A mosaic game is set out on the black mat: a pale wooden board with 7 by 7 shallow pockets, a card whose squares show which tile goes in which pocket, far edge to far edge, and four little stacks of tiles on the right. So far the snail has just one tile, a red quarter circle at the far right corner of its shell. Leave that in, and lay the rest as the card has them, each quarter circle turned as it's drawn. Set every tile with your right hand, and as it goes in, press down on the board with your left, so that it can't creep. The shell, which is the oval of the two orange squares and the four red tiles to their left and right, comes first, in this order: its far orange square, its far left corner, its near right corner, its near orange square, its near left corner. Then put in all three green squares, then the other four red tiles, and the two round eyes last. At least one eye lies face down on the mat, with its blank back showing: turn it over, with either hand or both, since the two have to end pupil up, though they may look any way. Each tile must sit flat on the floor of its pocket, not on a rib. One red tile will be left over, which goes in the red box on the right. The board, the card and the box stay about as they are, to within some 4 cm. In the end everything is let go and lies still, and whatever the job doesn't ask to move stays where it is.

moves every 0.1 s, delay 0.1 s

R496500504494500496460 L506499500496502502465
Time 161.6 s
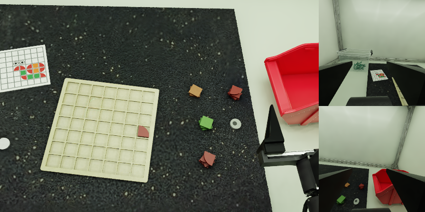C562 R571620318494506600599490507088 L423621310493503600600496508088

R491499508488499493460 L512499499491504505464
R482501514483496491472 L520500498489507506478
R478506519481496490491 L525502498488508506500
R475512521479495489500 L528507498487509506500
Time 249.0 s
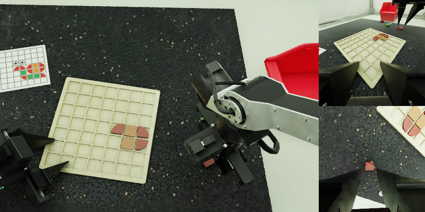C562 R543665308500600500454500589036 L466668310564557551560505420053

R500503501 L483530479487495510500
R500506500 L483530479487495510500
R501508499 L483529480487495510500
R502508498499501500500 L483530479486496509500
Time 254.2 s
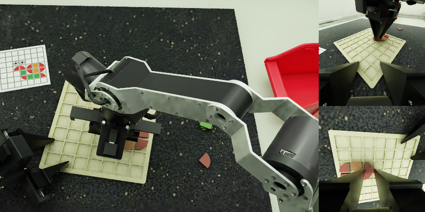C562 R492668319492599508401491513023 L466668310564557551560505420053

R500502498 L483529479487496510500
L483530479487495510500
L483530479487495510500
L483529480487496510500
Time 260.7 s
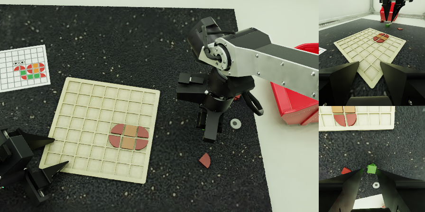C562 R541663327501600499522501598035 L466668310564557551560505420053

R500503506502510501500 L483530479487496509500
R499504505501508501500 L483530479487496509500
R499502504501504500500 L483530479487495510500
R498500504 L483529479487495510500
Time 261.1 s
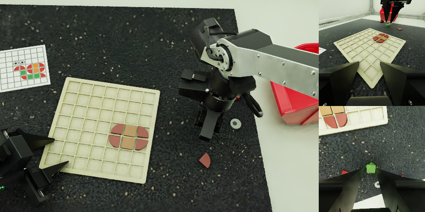C562 R542664328501600499534501594035 L466668310564557551560505420053

R498498505 L483529479487495510500
R498497505 L483530479486496510500
R498497505 L483530479486496510500
R498497505 L483530479486496510500
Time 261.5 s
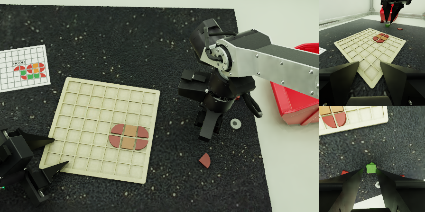C562 R542664328502600498534501594035 L466668310564557551560505420053

R498498504 L483530479487496510500
R499498503 L483529479487496510500
R499499501 L483530479487496510500
R499499501 L483530479487496510500
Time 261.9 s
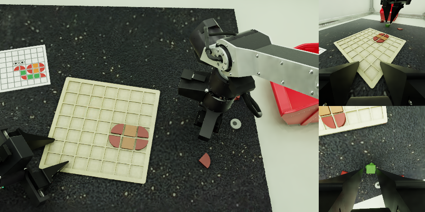C562 R541664328501600499535500594035 L466668310564557551560505420053

R500502502 L483530479487496510500
R501506502500501501500 L483530479487496510500
R501508502 L483529479487496510500
R502507500 L483529479487496510500
R502507499 L483530479487496509500
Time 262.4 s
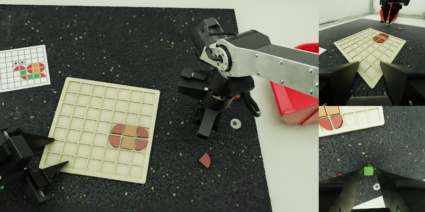C562 R541665330500600501535499594035 L466668310564557551560505420053

R501508498 L483530479487495509500
R501507498 L483530479487495510500
R501504497 L483530479486495510500
R501502498 L483530479486496510500
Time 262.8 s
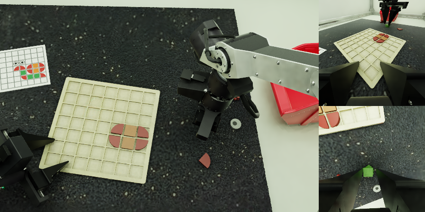C562 R541667330500600501535499594035 L466668310564557552560505420053

R501502498 L483530479486496510500
R501502498 L483530479486496510500
R500501498 L483530479486496510500
L483529479487496510500
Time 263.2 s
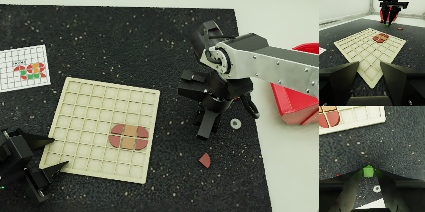C562 R541667330500600501535499593035 L466668310564557551560505420053

L483530479487496510500
L483530479487496510500
R500501500500500500482 L483529479487495510500
R500500500500500500482 L483529479487496510500
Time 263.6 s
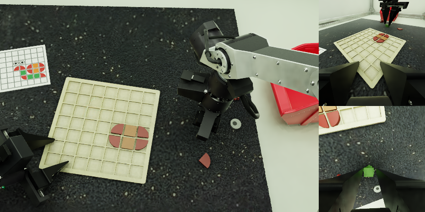C562 R541667330500600501535499593031 L466668310564557551560505420053

R500500499500500499489 L483530479487496510500
R500500500500500500494 L483530479487496509500
R500500500500500500494 L483529479487496509500
R500500500500500500494 L483529479487495510500
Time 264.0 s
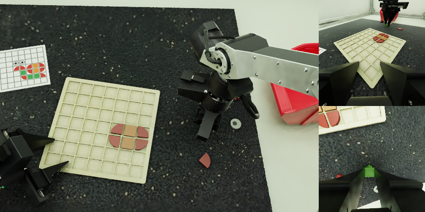C562 R541667330500600500535500593024 L466668310564557551560505420053

R500494500500500500504 L483530479487495510500
R500488500 L483530479486496510500
R491485497501498500500 L483530479486496510500
R481484496503497501490 L483530479486496510500
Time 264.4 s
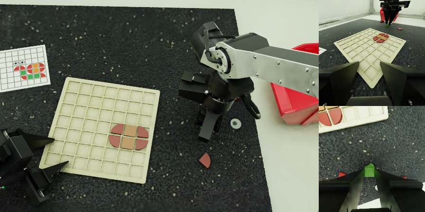C562 R542666328501600498535501594024 L466668310564557551560505420053

R470486492504495501504 L483530479487496510500
R464488489504495502500 L483530479487496509500
R466490489503495502500 L483529479487495509500
R466493489503495501500 L483529479487495510500
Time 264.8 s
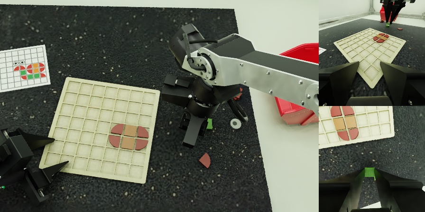C562 R532663324499600501531499595024 L466668310564557551560505420053

R464495488502495501500 L483530479487495510500
R466496488502495501500 L483530479487496510500
R467499488502495501500 L483529479486496510500
R465502487502495500500 L483530479486496510500
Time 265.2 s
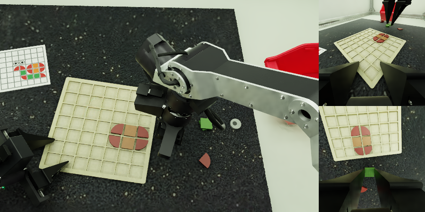C562 R519661319497600503527498596024 L466668310564557551560505420053

R467503488502495500500 L483530479487496509500
R467505489503495501500 L483529479487496509500
R470506490502496501500 L483529479487496510500
R472507490502496500500 L483529479487496510500
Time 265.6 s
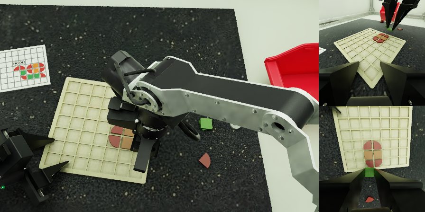C562 R508662314496600505522496598024 L466668310564557551560505420053

R480505493502497500500 L483530479487495510500
R484506495502497500500 L483530479487495510500
R487506497502497500500 L483529479487495510500
R487506497501497501500 L483530479487496510500
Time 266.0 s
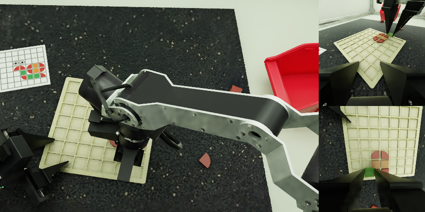C562 R501665310496600507518494598024 L466668310564557551560505420053

R490505497501497500490 L483530479486496510500
R493503499501498500504 L483530479486496509500
R495504500502498501500 L483530479487496509500
R497505501502498501500 L483529479487496510500
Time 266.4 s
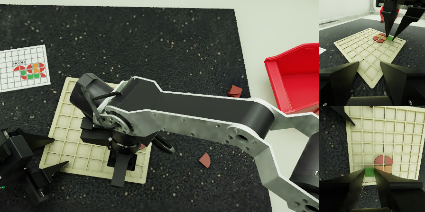C562 R498666309495600508515493599024 L466668310564557551560505420053

R499506500502498500490 L483529479487495510500
R501506498 L483530479487495510500
R502505497500499500504 L483530479487495510500
R501503498 L483530479487495510500
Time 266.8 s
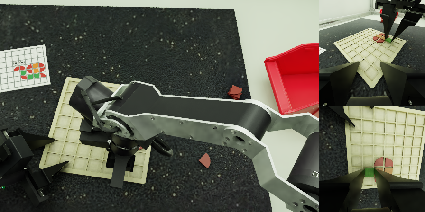C562 R497668309494599509514492599024 L466668310564557551560505420053

L483530479486496510500
R501501500500499499490 L483530479486496509500
L483530479486496509500
R500501500500500500504 L483530479487496510500
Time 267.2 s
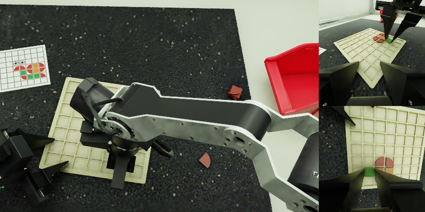C562 R497668309494599509513491599024 L466668310564557551560505420053

L483529479487496510500
R501501500500500500490 L483529479487496510500
L483530479487496510500
R500500498500500500504 L483530479487495510500
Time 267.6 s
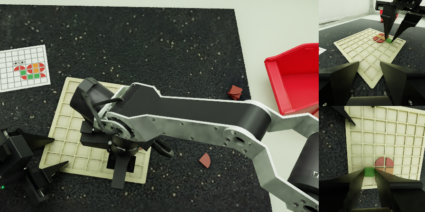C562 R497668309494599509513491599024 L466668310564557551560505420053

R500499496 L483530479487495510500
R501500495500500500490 L483529479487496510500
R502500496 L483530479486496510500
R502500498500500500504 L483530479486495510500
